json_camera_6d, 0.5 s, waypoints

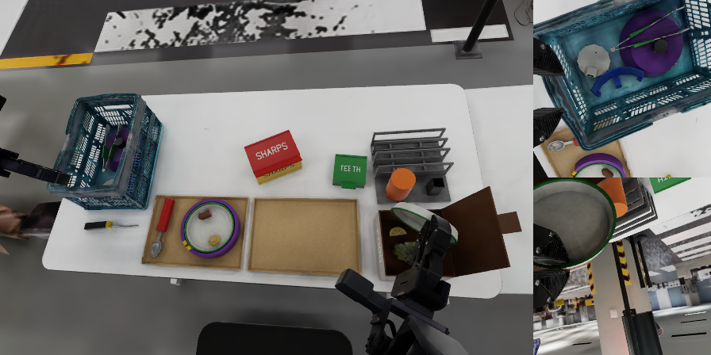R 315 89 617, 46 -76 46, 13 -46 -88, 5. L -500 0 800, 49 28 83, 82 18 -54, 36. Camera 858, -16 -41 -90
{"right": {"position": [0.315, 0.089, 0.617], "rotation": [-0.877, -0.467, 0.115, 0.129, -0.458, -0.880], "gripper": 0.005}, "left": {"position": [-0.500, 0.000, 0.800], "rotation": [0.304, -0.942, 0.144, 0.819, 0.181, -0.545], "gripper": 0.036}}

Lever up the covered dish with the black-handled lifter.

{"right": {"position": [0.315, 0.086, 0.615], "rotation": [-0.879, -0.463, 0.115, 0.126, -0.458, -0.880], "gripper": 0.000}, "left": {"position": [-0.526, 0.048, 0.794], "rotation": [0.509, -0.860, 0.036, 0.639, 0.349, -0.686], "gripper": 0.036}}
